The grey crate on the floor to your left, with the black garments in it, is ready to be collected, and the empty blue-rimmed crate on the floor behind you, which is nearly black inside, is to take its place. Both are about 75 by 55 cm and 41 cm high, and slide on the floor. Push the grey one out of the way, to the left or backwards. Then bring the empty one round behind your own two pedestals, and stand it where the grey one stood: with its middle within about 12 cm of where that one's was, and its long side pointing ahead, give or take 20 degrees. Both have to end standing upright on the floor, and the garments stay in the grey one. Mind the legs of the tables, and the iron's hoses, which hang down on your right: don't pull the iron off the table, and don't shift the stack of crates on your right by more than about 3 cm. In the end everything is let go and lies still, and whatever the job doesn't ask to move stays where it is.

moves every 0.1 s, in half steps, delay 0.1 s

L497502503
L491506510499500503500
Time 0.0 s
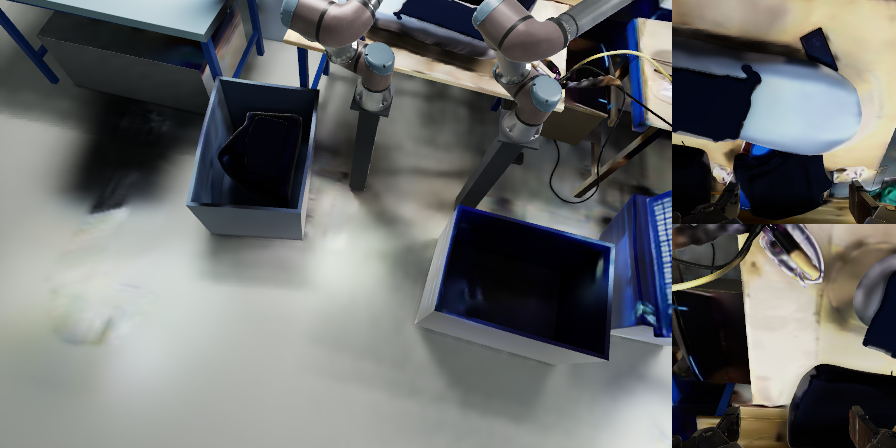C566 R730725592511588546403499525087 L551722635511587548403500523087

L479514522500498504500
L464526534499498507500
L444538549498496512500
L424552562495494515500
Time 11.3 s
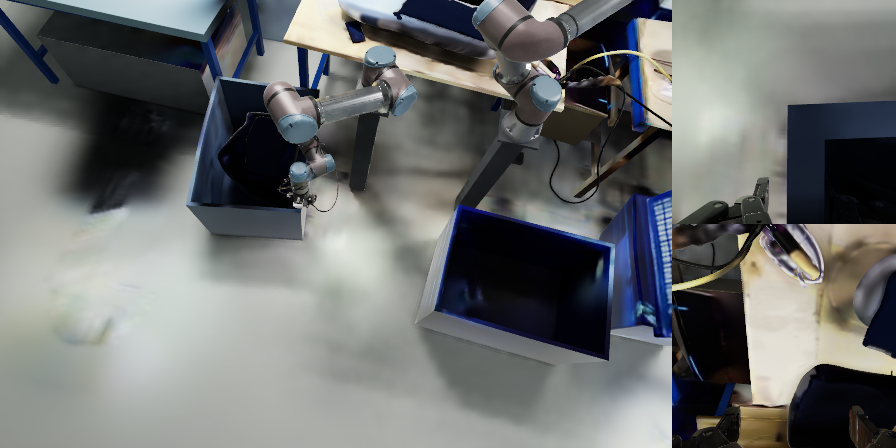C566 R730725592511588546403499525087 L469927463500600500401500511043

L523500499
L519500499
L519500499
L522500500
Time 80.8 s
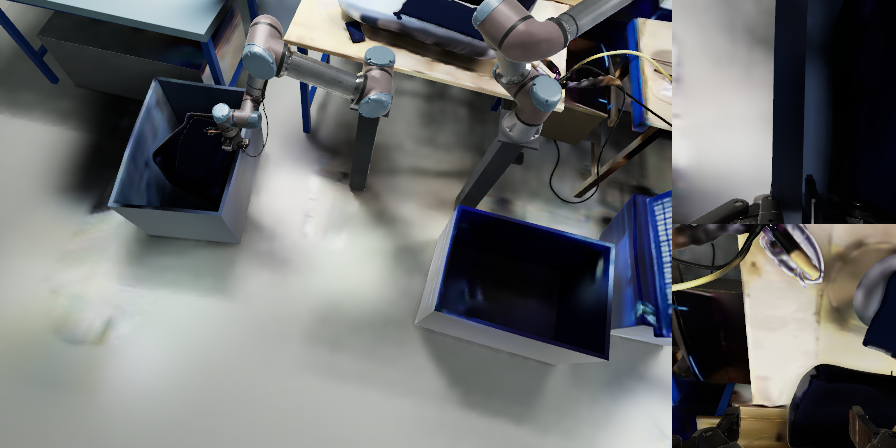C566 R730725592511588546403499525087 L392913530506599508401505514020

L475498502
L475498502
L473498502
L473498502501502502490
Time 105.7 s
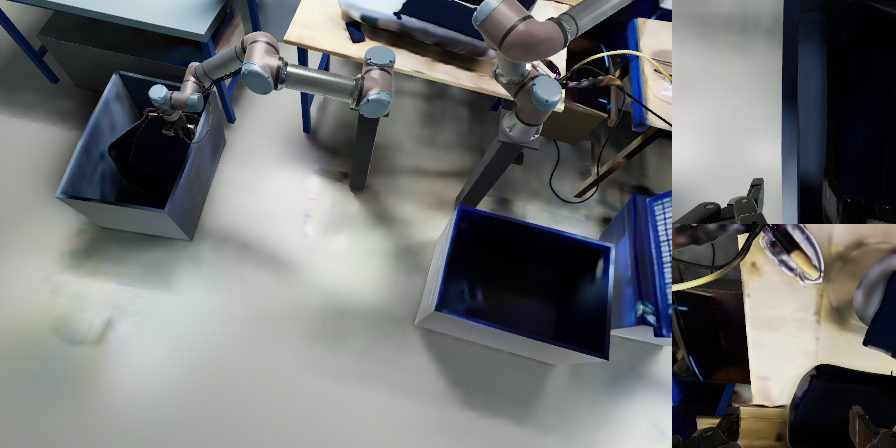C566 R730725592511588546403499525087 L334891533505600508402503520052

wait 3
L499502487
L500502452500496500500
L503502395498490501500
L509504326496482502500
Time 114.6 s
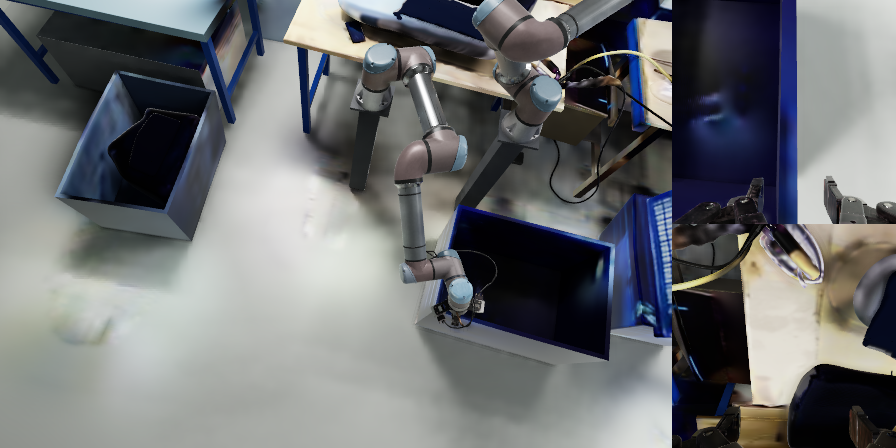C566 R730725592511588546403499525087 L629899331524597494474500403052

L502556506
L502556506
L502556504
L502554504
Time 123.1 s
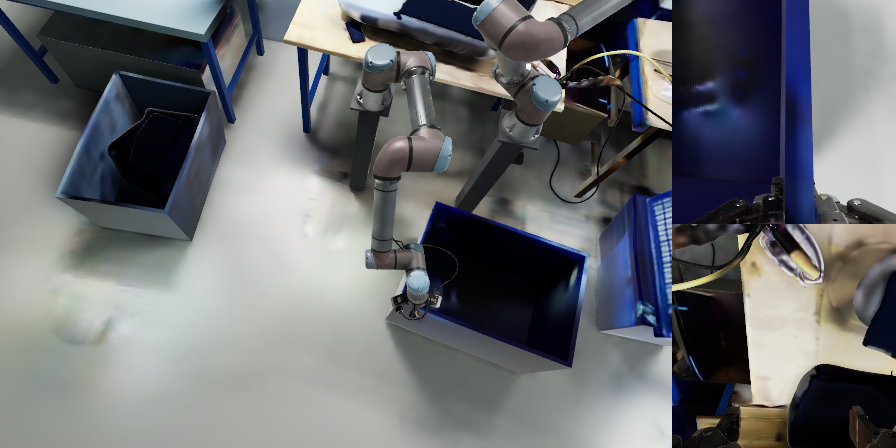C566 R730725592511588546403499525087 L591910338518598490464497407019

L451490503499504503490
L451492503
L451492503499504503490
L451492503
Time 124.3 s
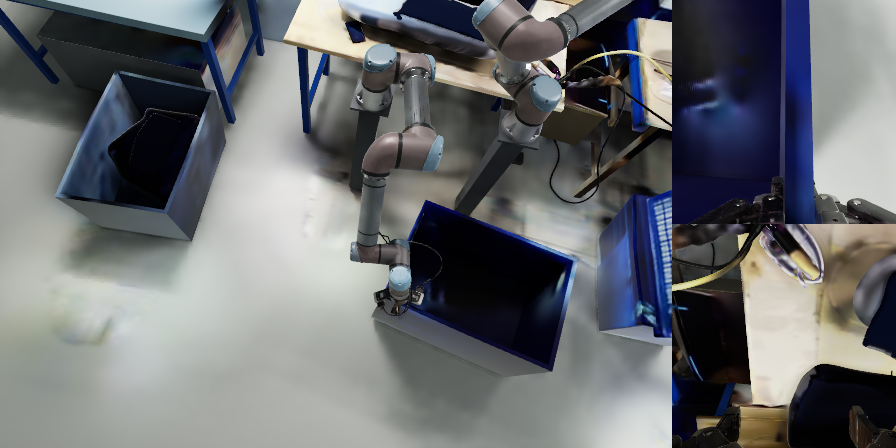C566 R730725592511588546403499525087 L574909341516598490460497408019

L452492504
L452492504501504502490
L452492504
L451492507499504503490
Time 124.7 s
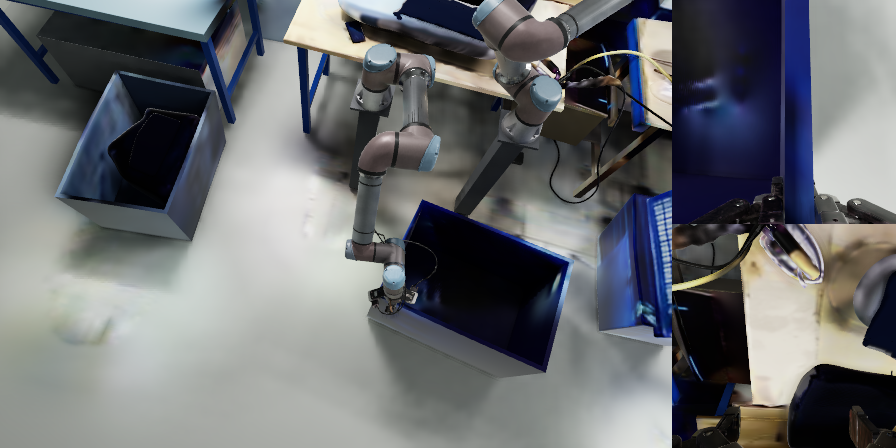C566 R730725592511588546403499525087 L568909342515598490459497409019

L451492507
L450492505498504501490
L450492505
L450492505498504501490
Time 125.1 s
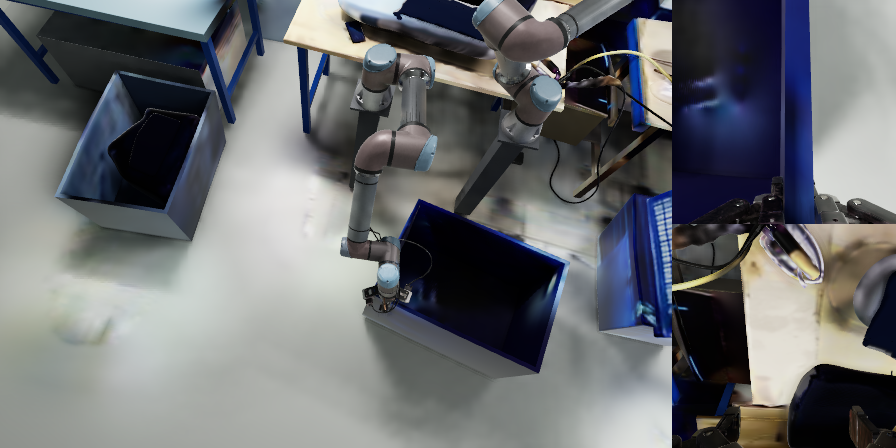C566 R730725592511588546403499525087 L561909344514598490457497410019

L452492504
L453492506499504503490
L453492506
L451492507499504503490
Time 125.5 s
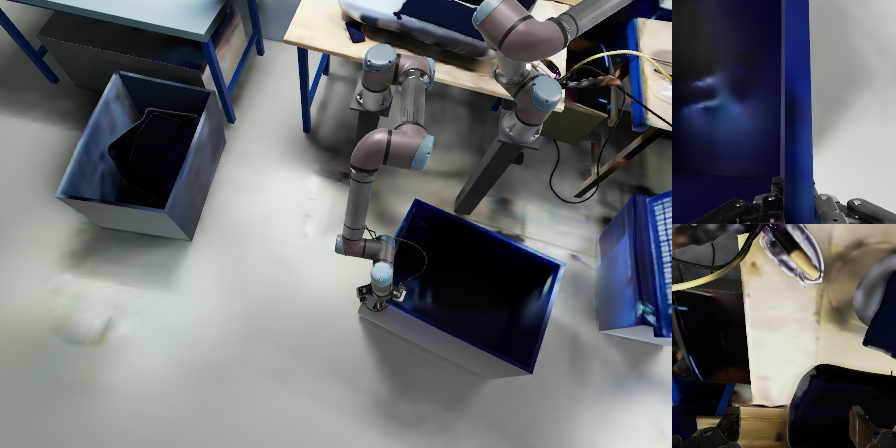C566 R730725592511588546403499525087 L556909345514599490456497410019

L451492507
L450492505499504503490
L450492505
L450492505499504503490
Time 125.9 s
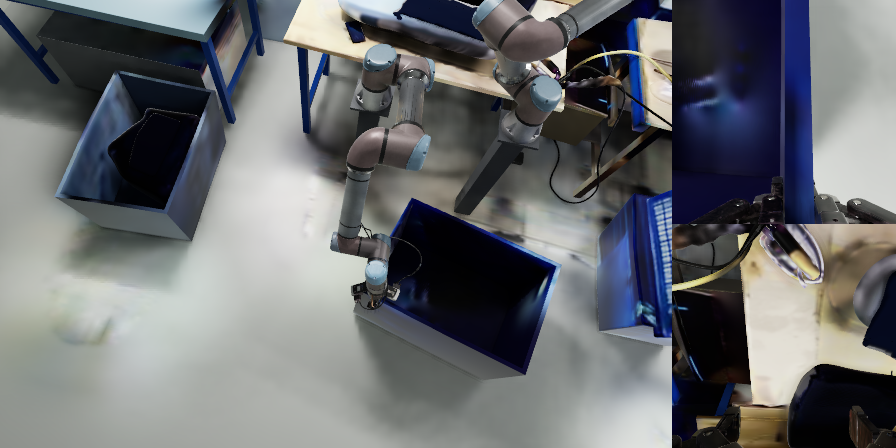C566 R730725592511588546403499525087 L551909346513599490455497411019

L451492507
L451492507500504500490
L451492507
L451492507500504500490
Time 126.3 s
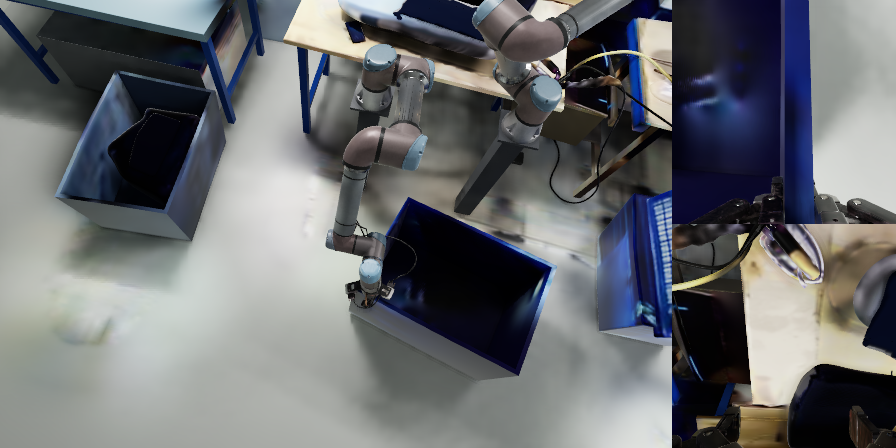C566 R730725592511588546403499525087 L544909348512599490453497412019

L451492507
L452492509499504503490
L452492509
L452492509499504503490
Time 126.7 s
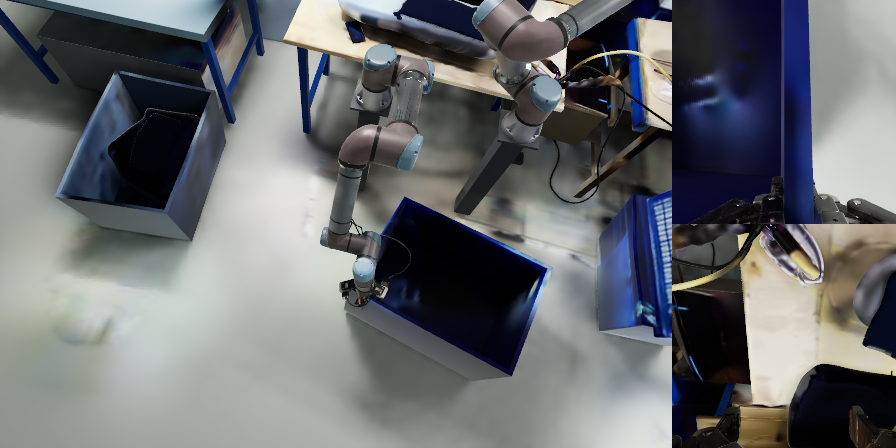C566 R730725592511588546403499525087 L539909349512599490452498412019

L451492507
L451492507499504503490
L451492507
L452492509499504503490
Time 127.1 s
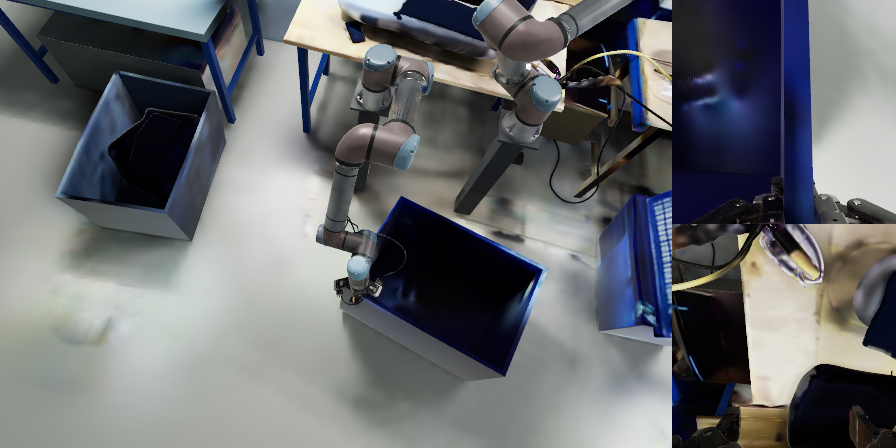C566 R730725592511588546403499525087 L533909350511599490451497413019

L452492509
L452492509499504503490
L450494510
L450494510500504500490
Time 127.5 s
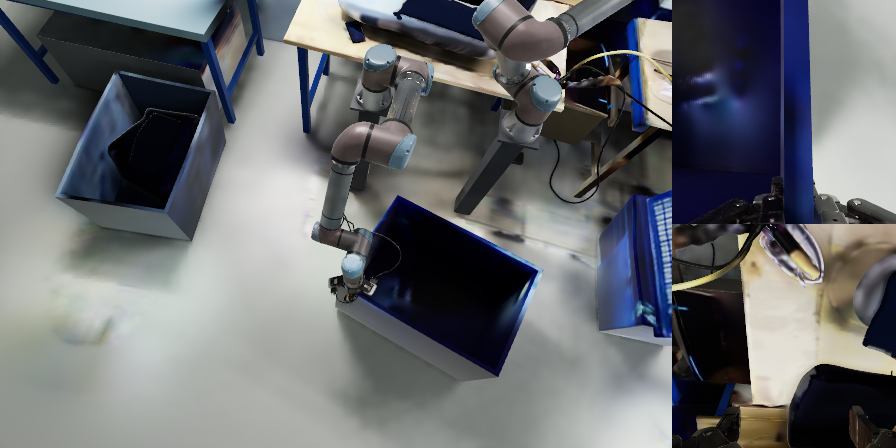C566 R730725592511588546403499525087 L528909352511599490449497414019

L452494509
L452492509500504500490
L452492509
L453492511499504503490
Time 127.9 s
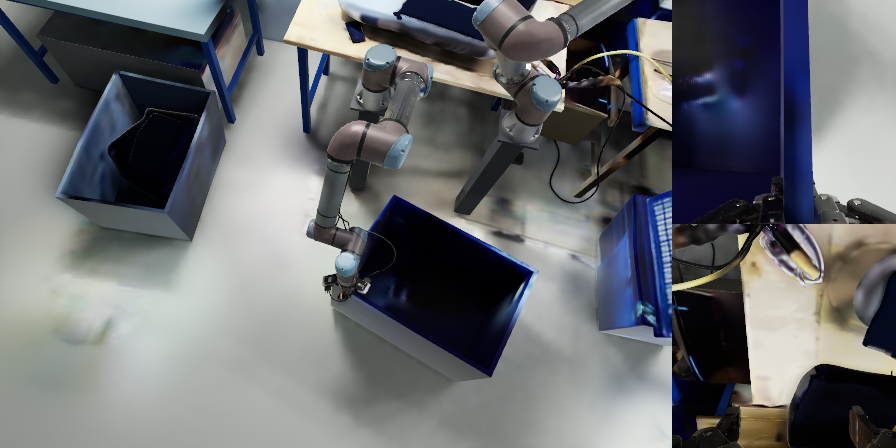C566 R730725592511588546403499525087 L522909353510599491448497415019

L453492511
L451494512
L451492512499504503490
L450492510
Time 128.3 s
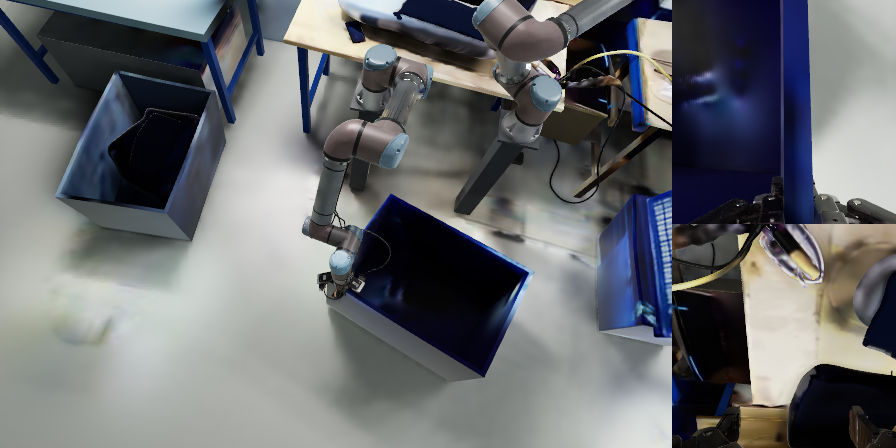C566 R730725592511588546403499525087 L516909355510599491447497415019

L453492511
L453492511501504502490
L453492511
L453494511
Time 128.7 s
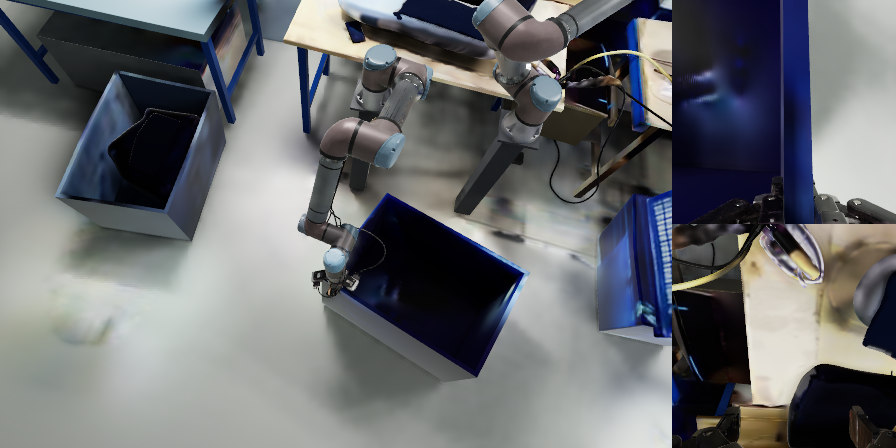C566 R730725592511588546403499525087 L511908357509599491445497416019

L451494513501504502490
L451494513
L451494513
L451494513499504503490
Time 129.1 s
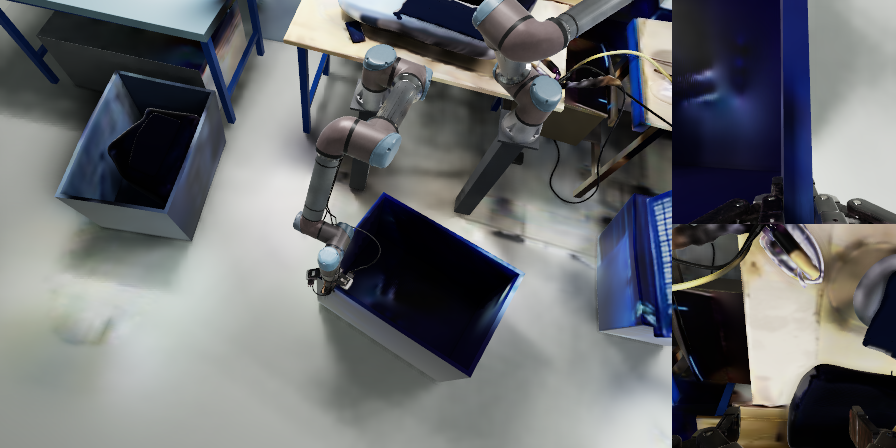C566 R730725592511588546403499525087 L505908359508599491444497417019

L451494513
L451494513
L451492512499504503490
L451492512
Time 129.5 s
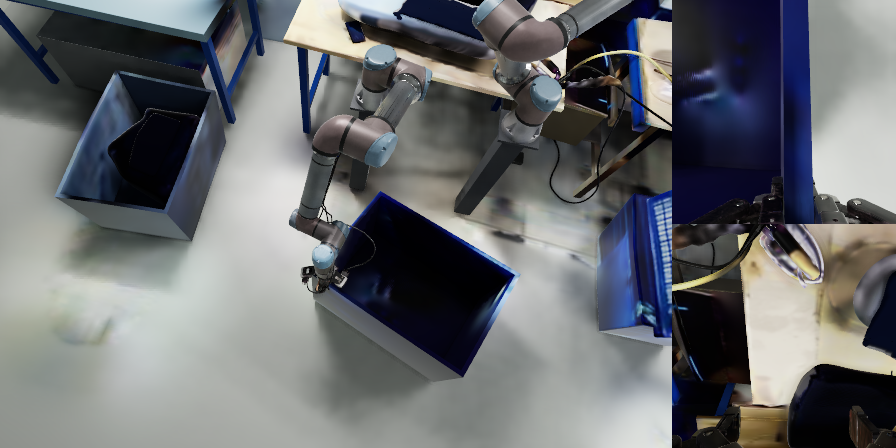C566 R730725592511588546403499525087 L499908361508599491443497418019

L451492513
L451492513501504502490
L451492513
L451492513501504502490
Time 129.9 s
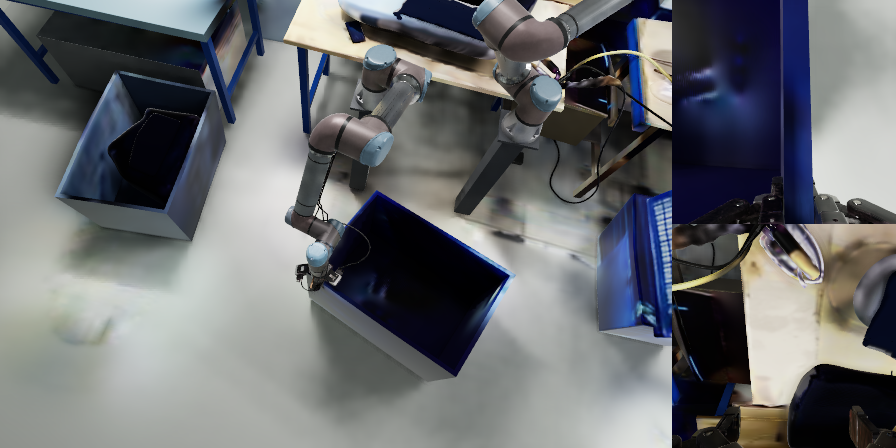C566 R730725592511588546403499525087 L494908363507599491442497419019

L454494514
L454494514501504502490
L452494515
L452494515499504503490
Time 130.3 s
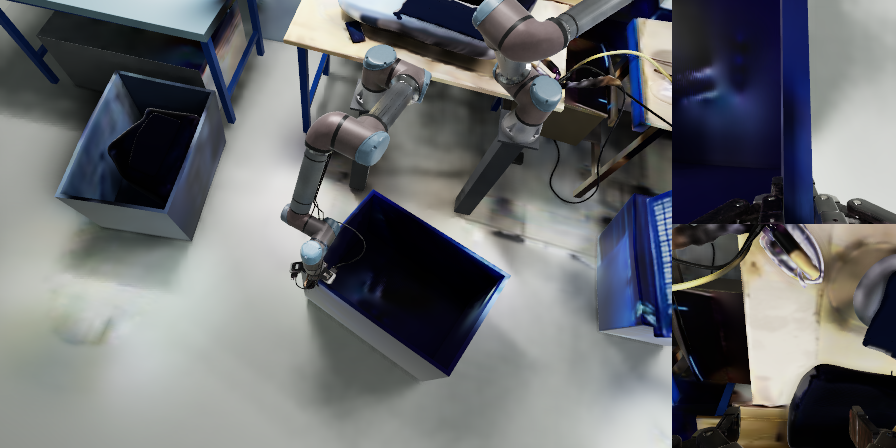C566 R730725592511588546403499525087 L488908365507599492441497420019

L453494517
L453492517499504503490
L452492515
L450492516
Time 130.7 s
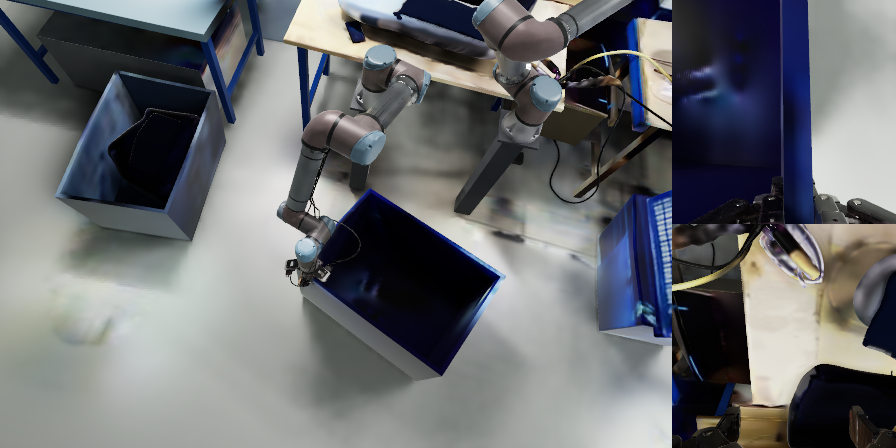C566 R730725592511588546403499525087 L483908367506599492439497420019

L452492515501504502490
L452492515
L453492517
L453494517501504502490
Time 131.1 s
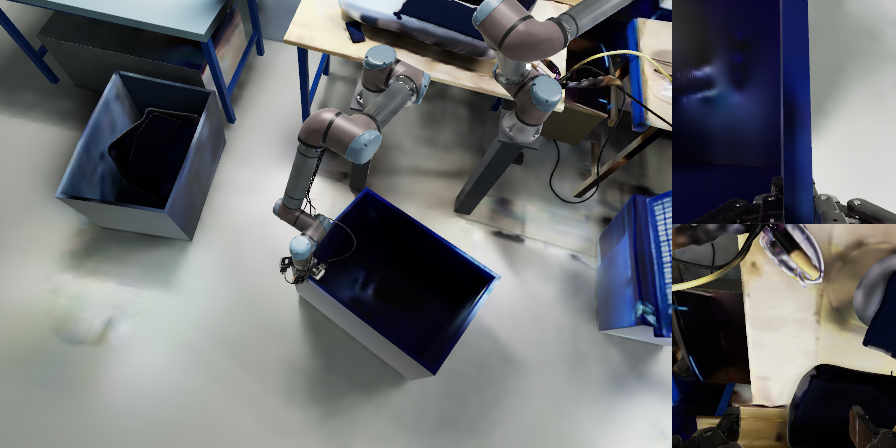C566 R730725592511588546403499525087 L477908370505600492438497421019

L452492515
L450492516499504503490
L450492516
L450492516499504503490
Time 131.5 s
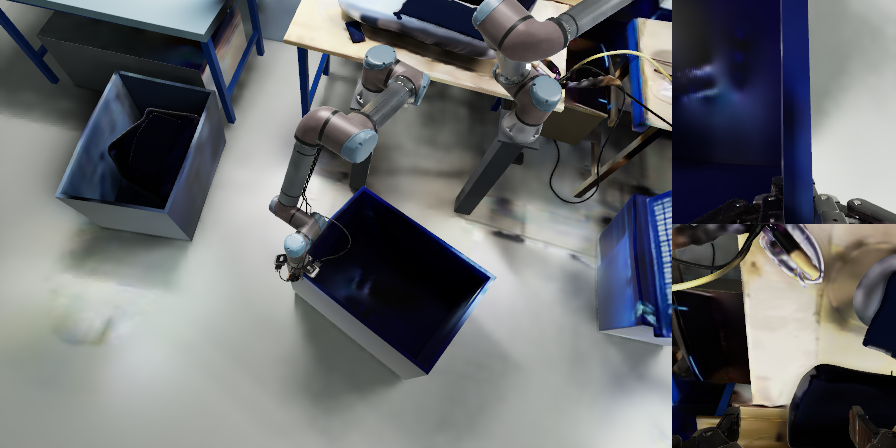C566 R730725592511588546403499525087 L473908372505600493437497422019

L453492517
L455492516499504503490
L454492519
L454494519501504502490
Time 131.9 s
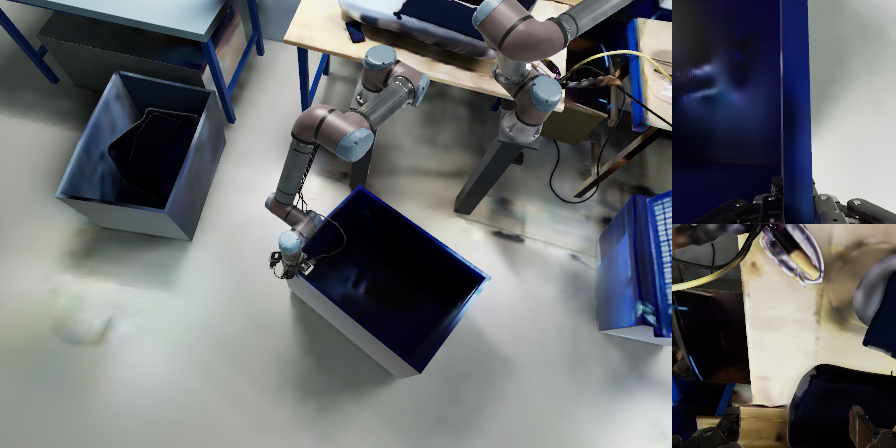C566 R730725592511588546403499525087 L466908375504600493436497423019

L454494519
L454494519501504502490
L454494519
L452492520499504503490
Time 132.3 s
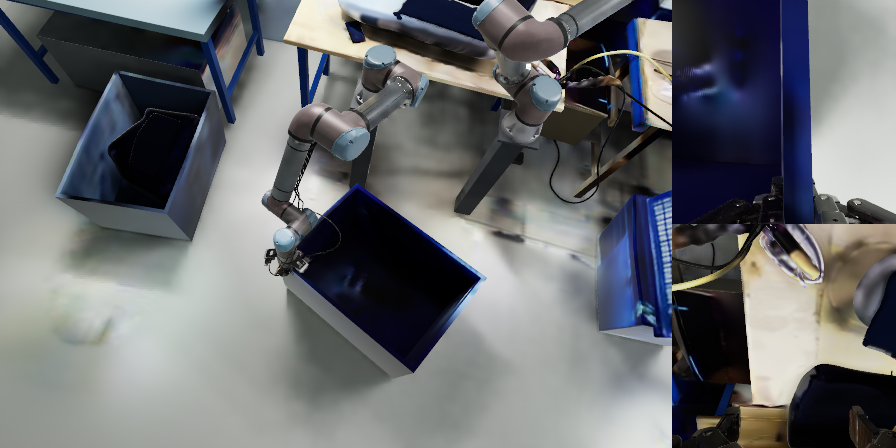C566 R730725592511588546403499525087 L461908377504600493435497424019

L454492519
L454492519499504503490
L454492521
L454492521501504502490
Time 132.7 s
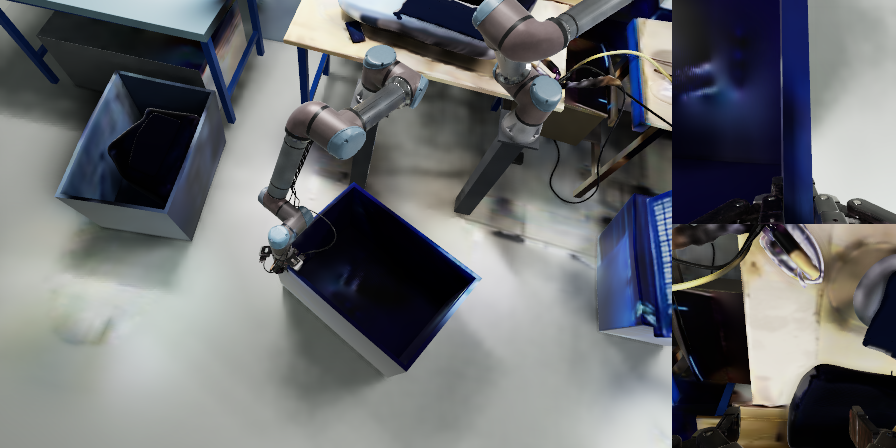C566 R730725592511588546403499525087 L457908380503600493434497425019

L453492522
L453492523501504502490
L453492523
L453492522501504502490
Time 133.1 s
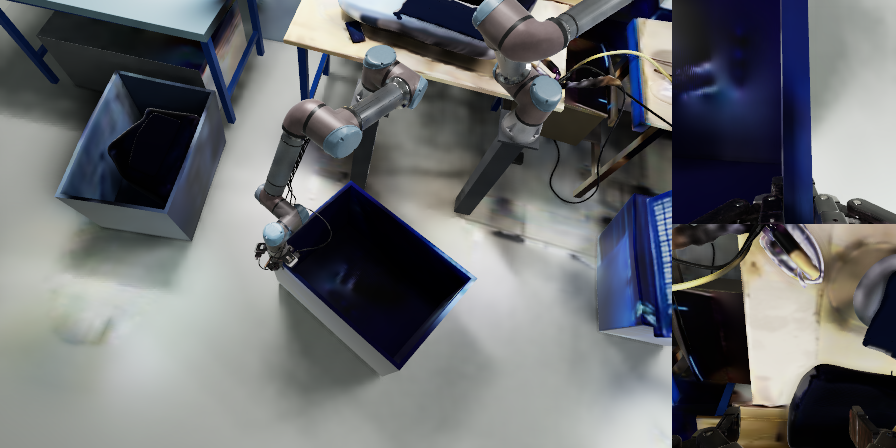C566 R730725592511588546403499525087 L451908383503600494432497426019

L454492521
L454492521499504503490
L454492521499504503490
L455492523499506503490
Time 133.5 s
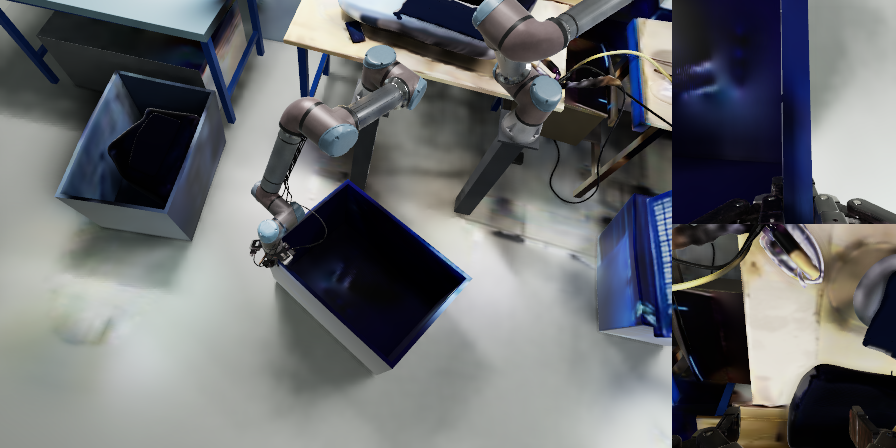C566 R730725592511588546403499525087 L446908386503600494431498428019

L455492523
L455492523
L456494524501504502490
L454494525
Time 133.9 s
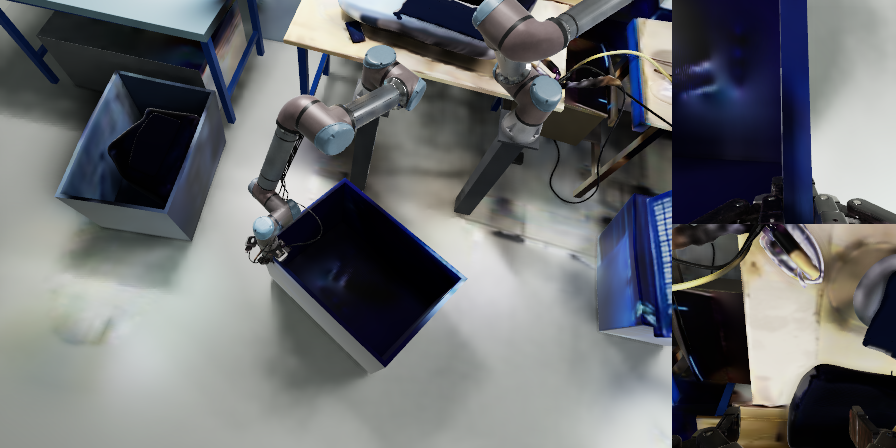C566 R730725592511588546403499525087 L441908389502600494430497429019

L456494524501504502490
L456494524
L456494524501504502490
L457494526501504502490
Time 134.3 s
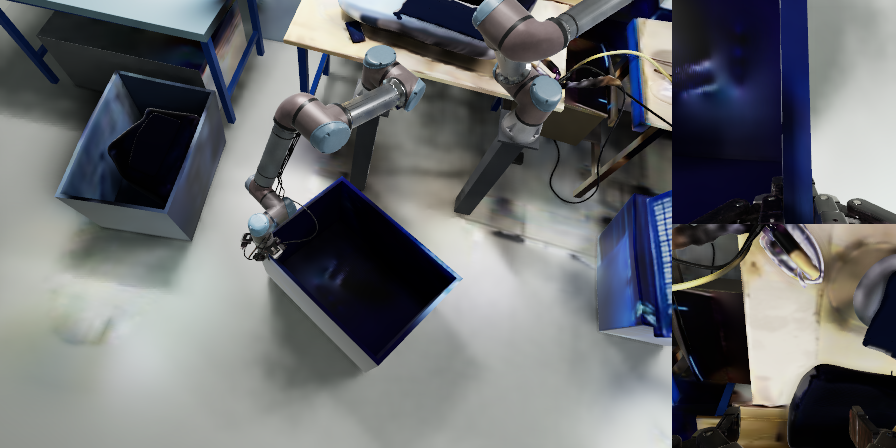C566 R730725592511588546403499525087 L436907393502600495429497430019

L457494526502504504490
L458494528
L458494528501504502490
L458494528501504502490
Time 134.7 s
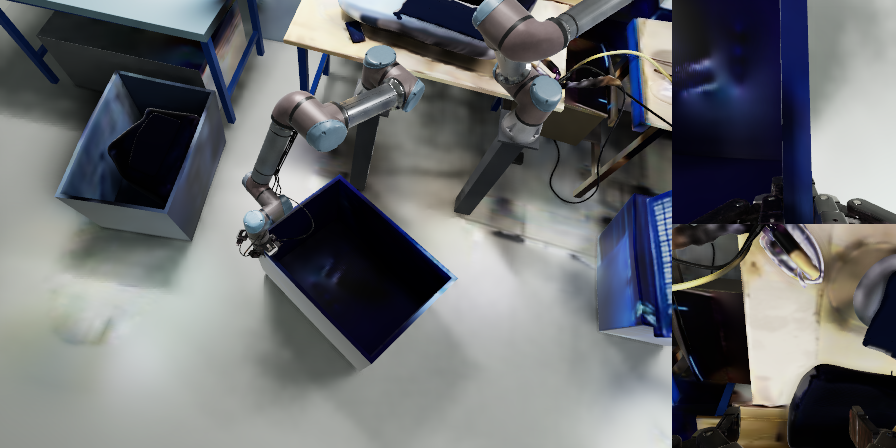C566 R730725592511588546403499525087 L432907396501600495427497431019

L457494526499504503490
L457494526499506503490
L457494526
L458494528
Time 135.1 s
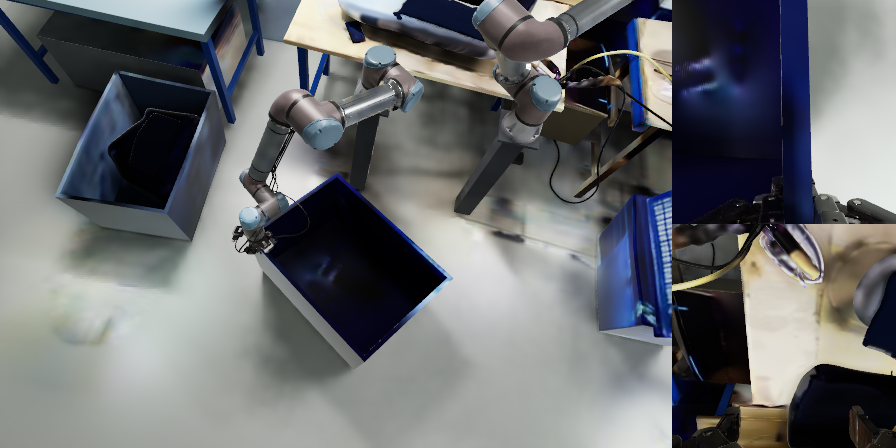C566 R730725592511588546403499525087 L427907400500600496426497433019

L458494528501504502490
L458494530
L458494530501504502490
L458494530
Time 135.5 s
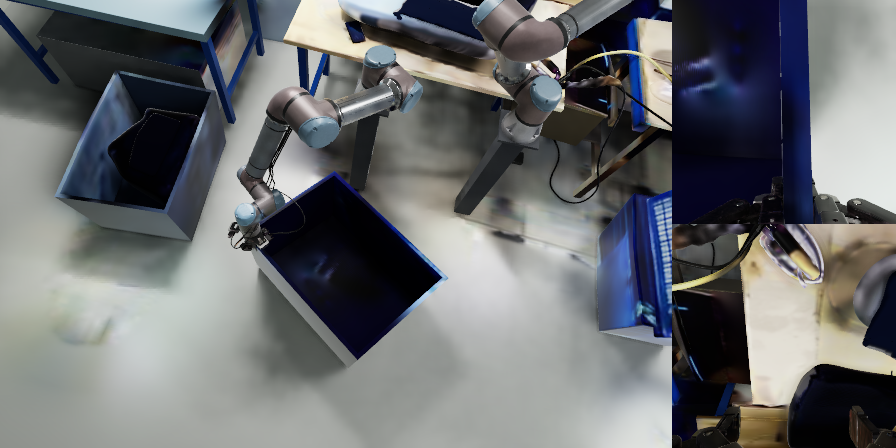C566 R730725592511588546403499525087 L422907404500600496425497434019

L460494529501504502490
L460494529501506502490
L460494529
L461494531
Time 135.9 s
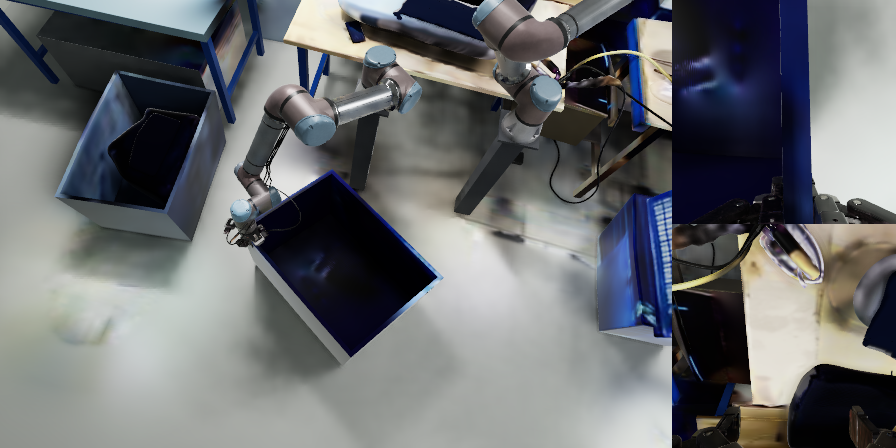C566 R730725592511588546403499525087 L418907407500600496424497435019

L461494531501504502490
L461494531501504502490
L461494531502504504490
L459494532502504504490
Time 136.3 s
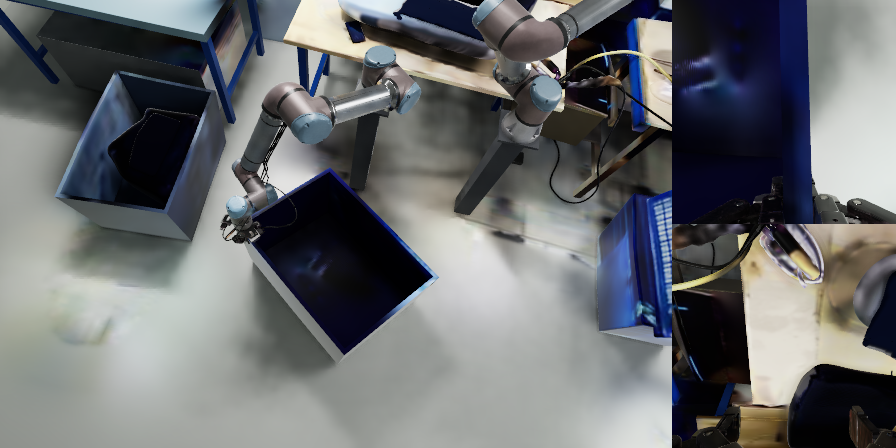C566 R730725592511588546403499525087 L414907411499600497423497437019

L461494531501504502490
L469494524
L470496521501504502490
L474496521
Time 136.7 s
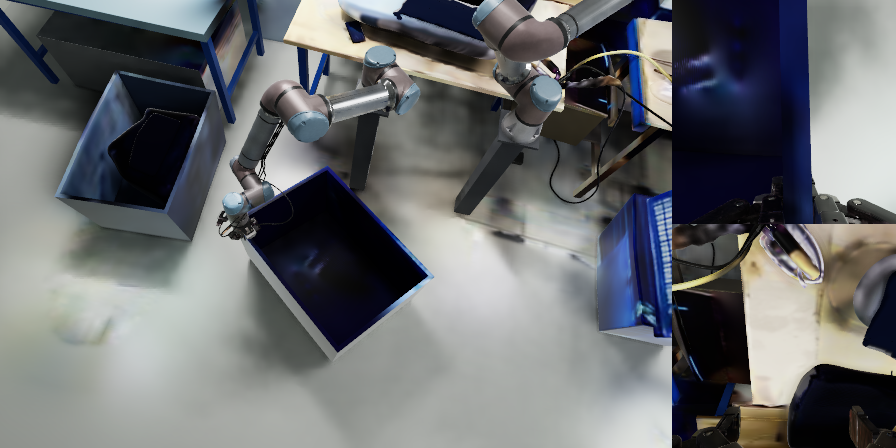C566 R730725592511588546403499525087 L410907415499600497422497438019

L476496521
L476496521501504502490
L478498520
L480498519
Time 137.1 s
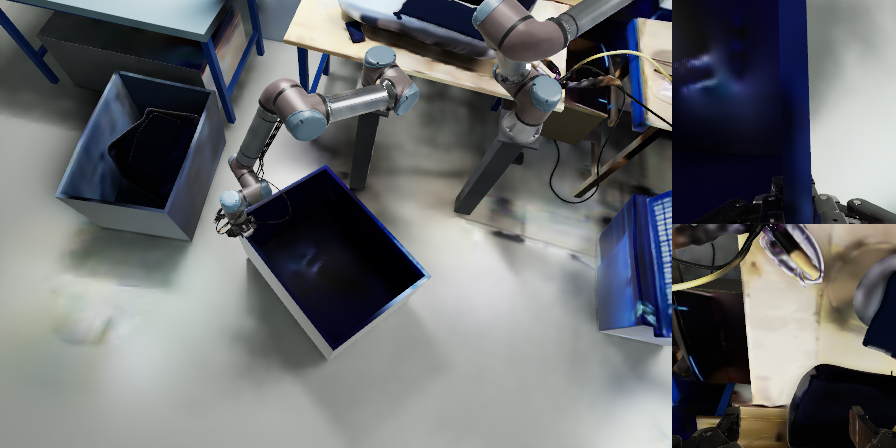C566 R730725592511588546403499525087 L407907417498600498421497439019

L479498517
L481498516
L482498514
L484498513501502502490
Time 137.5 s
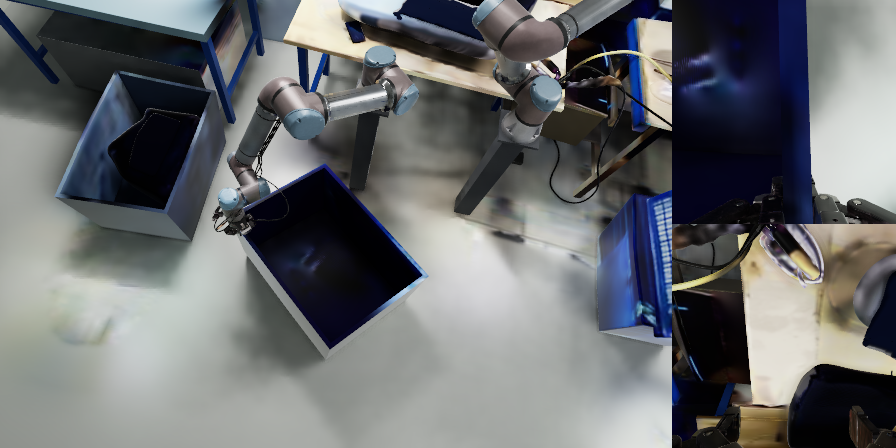C566 R730725592511588546403499525087 L405907420498600498420497440019

L487498512
L489498509
L489498509
L490498508
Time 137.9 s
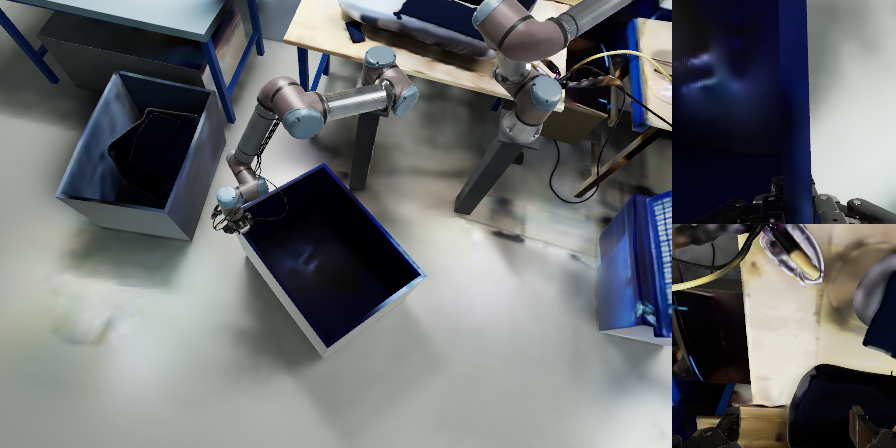C566 R730725592511588546403499525087 L404907421498600498420497440019

L490498506
L492498506
L492498506
L492498506
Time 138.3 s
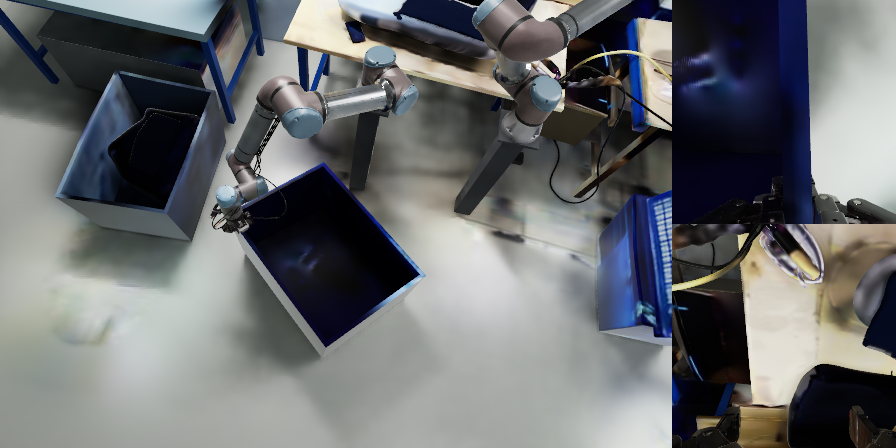C566 R730725592511588546403499525087 L403906422498600498420497441019

L492498506500502500490
L492498506
L492498506
L493498505
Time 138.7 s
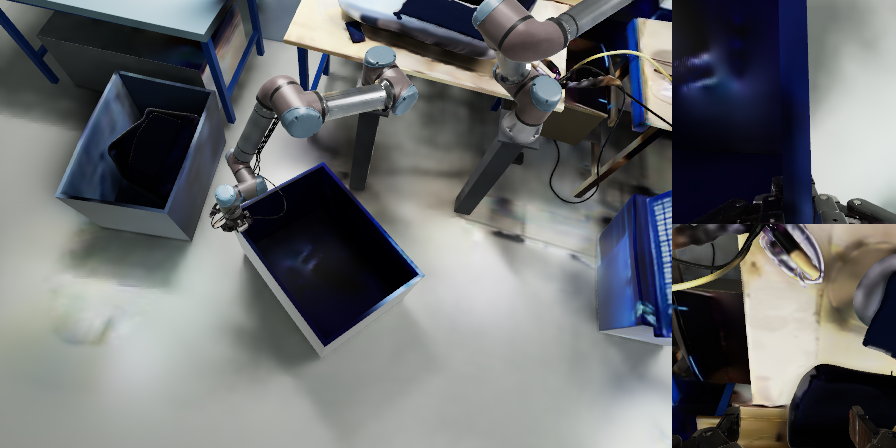C566 R730725592511588546403499525087 L402906423498600498419497441019

L493498505
L493500505
L493500505
L494498502
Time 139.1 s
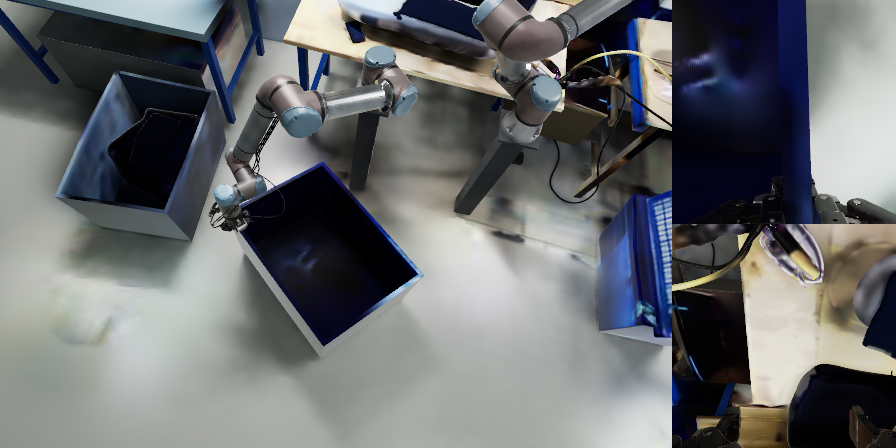C566 R730725592511588546403499525087 L401906424498600498419497441019

L496500502
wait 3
L496500502
L494500502
L492500506
L490500508
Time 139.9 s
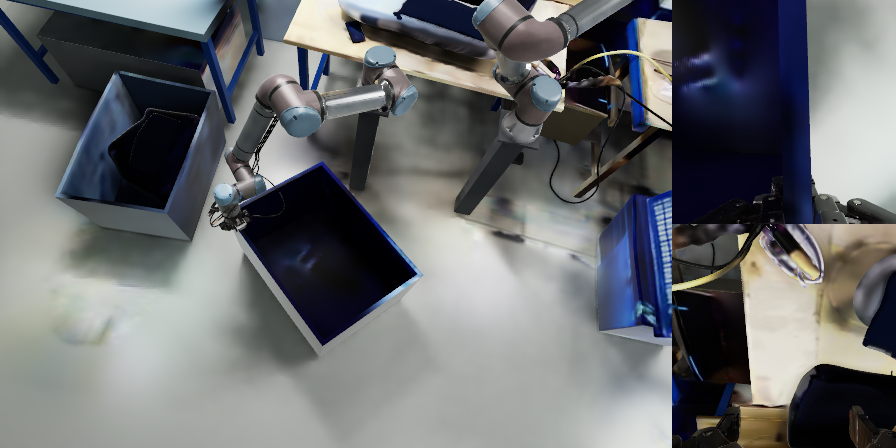C566 R730725592511588546403499525087 L400906424498600498419497441019

L486500514501502502490
L484500519
L478500526
L474500532
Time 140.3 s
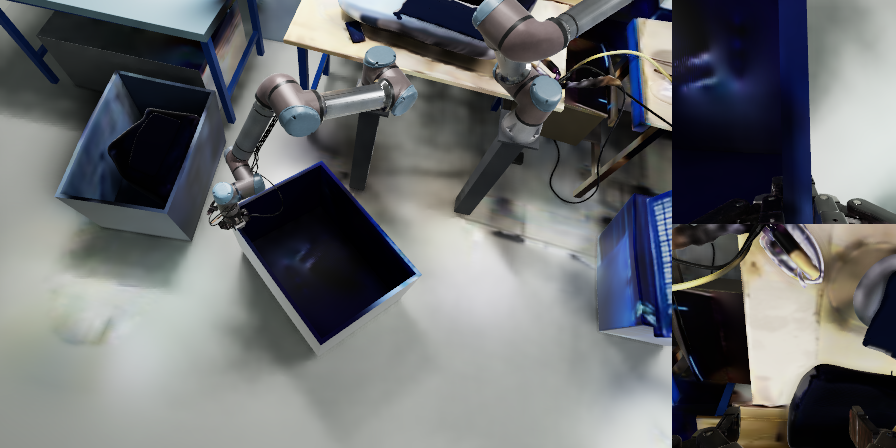C566 R730725592511588546403499525087 L399906426497600498419497442019

L471502536502502504490
L470502538
L468502539
L469502541503502501490
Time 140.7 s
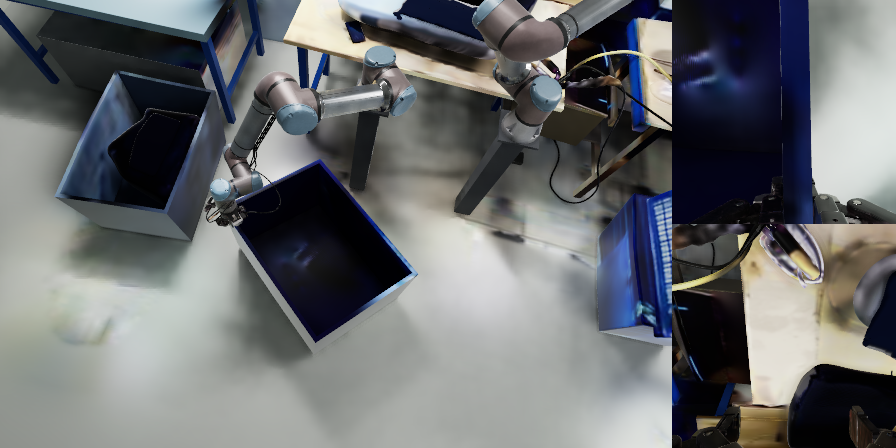C566 R730725592511588546403499525087 L395906430496600499418496442019

L471502540
L472502537503502501490
L472500537
L473500539503504501490
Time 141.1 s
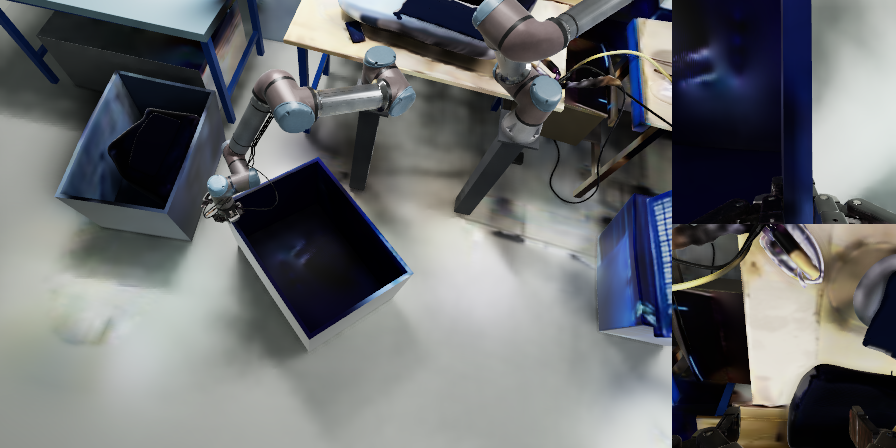C566 R730725592511588546403499525087 L392906434496600499418496443019

L473500539
L472500542503506501490
L472500542503506501490
L472502542503506501490
